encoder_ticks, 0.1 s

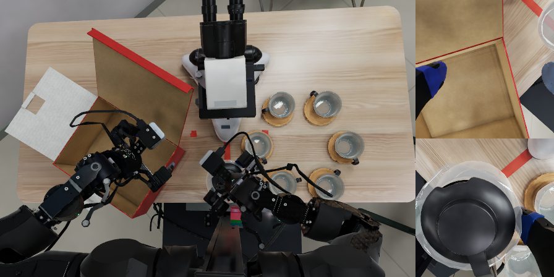R joints 15 27 -65 116 24 -21 -70, 154 7 124, 18 27 -95, 76 -65 -5, 83. L joints -22 -84 48 123 -63 -5 38, 221 171 197, 32 -37 -88, -75 -66 1, 100. Camera 143 -4 926, 14 7 -99, 1 -100 -7
2220,2357,1307,3365,2319,1809,1256,83,1801,1097,2597,3446,1328,1995,2486,100

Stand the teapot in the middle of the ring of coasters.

2282,2415,1401,3447,2413,1837,1186,43,1801,1097,2597,3446,1328,1995,2486,100
